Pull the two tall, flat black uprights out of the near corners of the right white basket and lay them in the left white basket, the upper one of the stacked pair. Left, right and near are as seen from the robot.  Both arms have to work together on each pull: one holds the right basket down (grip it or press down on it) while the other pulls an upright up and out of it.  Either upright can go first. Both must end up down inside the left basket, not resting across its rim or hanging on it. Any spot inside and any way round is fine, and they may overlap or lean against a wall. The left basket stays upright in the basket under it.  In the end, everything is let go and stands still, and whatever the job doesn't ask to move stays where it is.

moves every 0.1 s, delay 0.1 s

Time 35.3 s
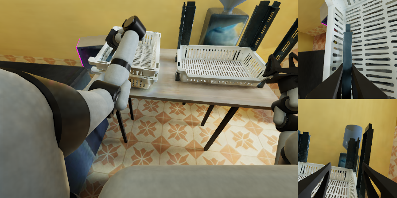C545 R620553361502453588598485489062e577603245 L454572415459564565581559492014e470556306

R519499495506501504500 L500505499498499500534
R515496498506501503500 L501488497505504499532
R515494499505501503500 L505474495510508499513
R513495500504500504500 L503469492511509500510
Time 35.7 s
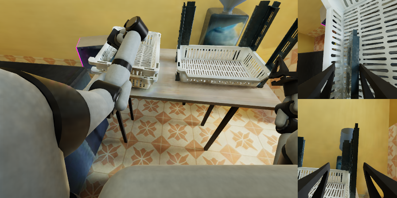C545 R627554359506447585599491487066e576603247 L457569415461562569580560491049e469557306

R512496500504501503500 L501474491510509499507
R509496500504501502500 L503476492509509499510
R506496499503500501500 L503479494508508500507
R504496499 L504483496507507500500
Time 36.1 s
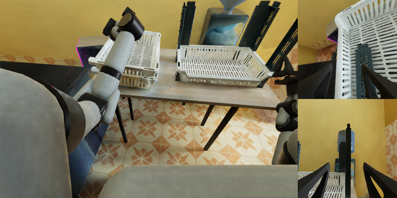C545 R631554360509444583599496487066e576602250 L459556412471550582579561490060e459563302

R503496499 L502493497503504500500
R503496499502501500500 L501495498502503500507
R502497499 L502492498503504500507e500508496
R502498499 L503490498504504500500e500508496
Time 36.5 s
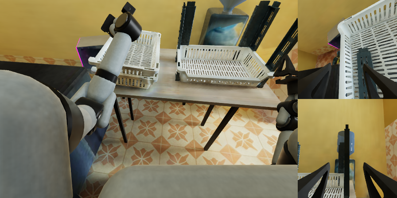C545 R632554360510443582599497486066e576602251 L460551411477545586578562489065e457566300

R501498499 L500493498503502499500
R501497499 L501492499503502499500
R501497499 L499491499503502499500
R502497499 L499493499503502500500
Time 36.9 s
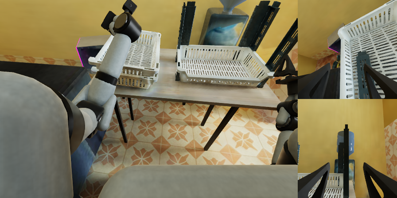C545 R632554360510443582599497486066e576602251 L462548410481542589578562488067e457567299

R502497499501500501500 L498493498503502500500
R501497499 L497497499
R501497499 L496498500
R501497499 L496500500
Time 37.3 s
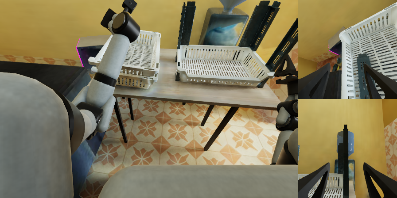C545 R633554360510443582599498486066e576602251 L463546410483539590578562488067e456568298

R501497499 L496500500
R501497499 L496500500
R500497499 L497500500
R501497499 L497500500
R501497499 L498500500
R501497499
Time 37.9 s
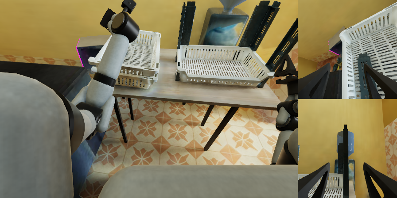C545 R633554360510443582599498486066e576602251 L462546410482539590578562488067e456568298

R501497499
R501497499
R501497499
R501498499
R500498499
R500498500
L514501494499504501500
R500498500 L528503487498508502500
R500498499 L536505484497510503500
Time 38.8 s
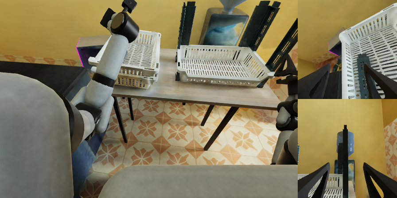C545 R633553360510443581599498486066e576602251 L465545409486539591577563485067e455568298

L523506489497506502500
L521505489497505502500
L529504486497508502500
L536502484498510502500
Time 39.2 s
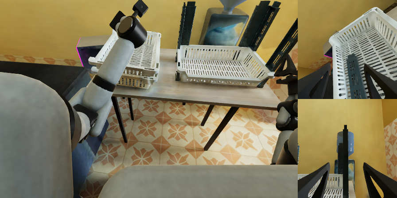C545 R633553360510443581599498486066e576602251 L476548404495542590572564474067e452569297

L523500489499506502500
L524502489498506502500
L529503487497507502500
L536502484497509503500
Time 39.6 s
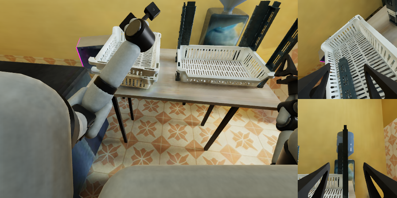C545 R633553359511443581599498486066e576602251 L488549399504545589567565465067e451568296

L524500489499506502500
L523500489499507502500
L529502486498508502500
L537503484497510503500
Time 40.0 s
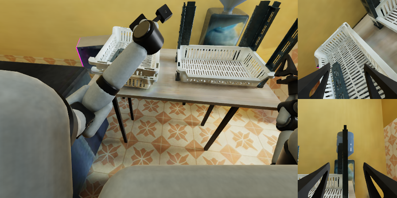C545 R633553359511443581599498486066e576602251 L499549394512547587561566456067e451566297

L525500489498506502500
L525500489499506502500
L531502486498508502500e508498503
L538503483497510502500
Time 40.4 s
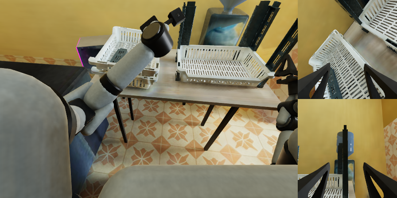C545 R633553359511443581599498486066e576602251 L510551389520551584553566447067e451564298

L526498489500507501500
L526499490500507501500
L533504488498509502500
L540506486498510503500
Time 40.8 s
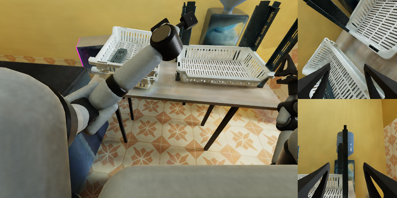C545 R633553359511443581599498486066e576602252 L521552384528553580546566440067e454563299

L527503491499507502500
L526506492499507502500
L531509491498508503500
L539511487497510503500
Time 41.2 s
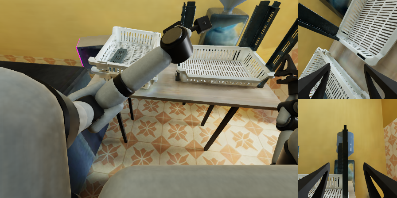C545 R633553359511443581599498486066e576602252 L532555380535556575537565434067e457562300

L528505491499507501500
L527507493499506501500
L531512492498508502500
L538515489498510503500
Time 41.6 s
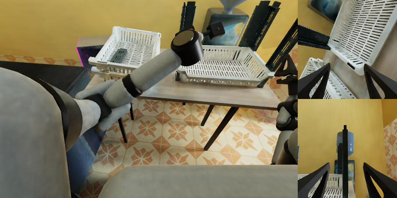C545 R633553359511443581599498486066e576602252 L544558377541559569528564429067e462562301

L527509493499506502500
L527510492499506502500
L532511492499508502500
L538514489498510502500
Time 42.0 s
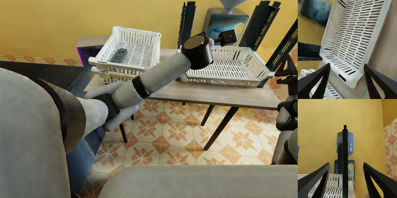C545 R633553359511443581599498486066e576602252 L555563374546562563519563425067e467562302

L527509493499506502500
R500499507 L527510493499506502500
R501499514 L532513491499508502500
R501500518 L537514489498509502500
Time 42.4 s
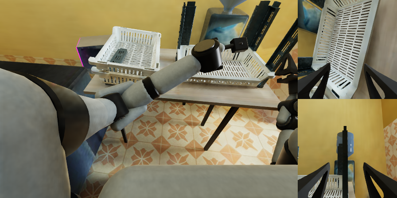C545 R633552360511442581599499486066e576601253 L566568371551565557509561422067e473562302

R498502514500500499500 L527509491499507501500
R498501514 L527510492499506501500
R499502517 L531514492499507502500
R497502520 L537517489498509503500
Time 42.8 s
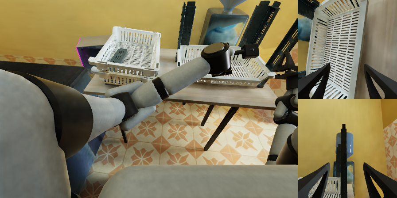C545 R634552366511441580599499485066e577600258 L577573369555568549499559419067e479561302

R498501513 L526508492499506501500
R499501510499500499500 L519515499500504501500
R500503511 L517526506500504501500
R499503511 L512526506
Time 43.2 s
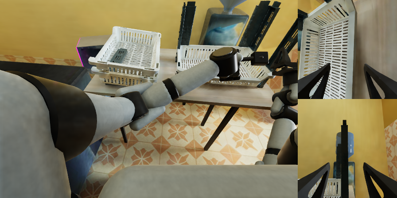C545 R634551370511441580599499486066e578598262 L587579367557570543490558419067e486561302

R498502510 L507521508
R498503511 L506518511
R498503512 L504518512
R498502512 L502516511
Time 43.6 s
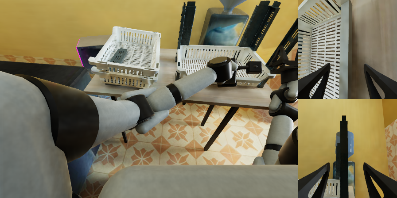C545 R635551373511442580599499486066e579596265 L590589370558571541489556418067e489562301

R498502507500500498460 L503506507502499500460
R497503504499499498460 L503498503502499500460
R498504503499499499460 L503496501502500499460
R497504503499499499469 L501498501502500500467
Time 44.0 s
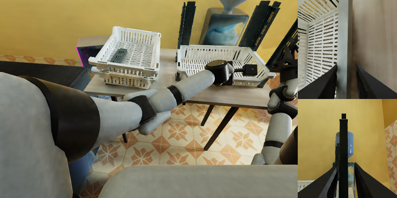C545 R635551375510441580599498486023e580595267 L590592372558570541489556418029e491563300

R500505502499500500484 L500500500501500500477
R500504502499500500486 L500500501501500500477
R500505503498500500486 L500500501501500500477
R500505503498500500486
R500500501499500500490 L500504501
R499497501500500500490 L500506501
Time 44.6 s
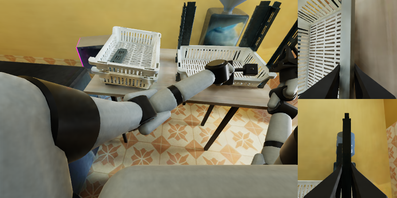C545 R634551375509441580599497486015e580595267 L590592372558570541490557418024e491563300

R499495501 L501508500
R499491500501500500490 L500510500
R498487499 L500510499
R498484498503500499490 L500509498
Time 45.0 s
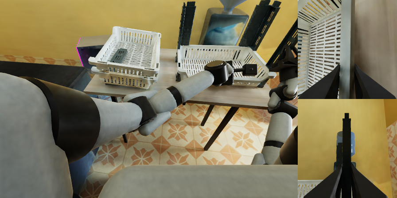C545 R634551376510442581599498487015e580595266 L590592373559569542491558419024e491563300

R497477498503500498490 L500509498
R497470498503500498490 L500509498
R497459499503501498490 L499507498
R497452499502501497490 L498507498
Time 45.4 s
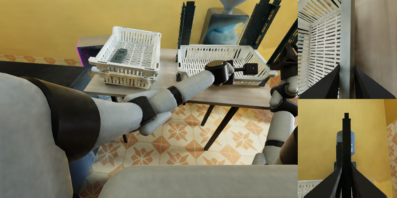C545 R634548376511443582599500487015e580595267 L591591373560568543491559420024e491563300

R498457498503500497490 L497509497499500503490
R499458497504501497490 L497510497498500503490
R500481502 L498501500
R501491502497500500490 L498500500
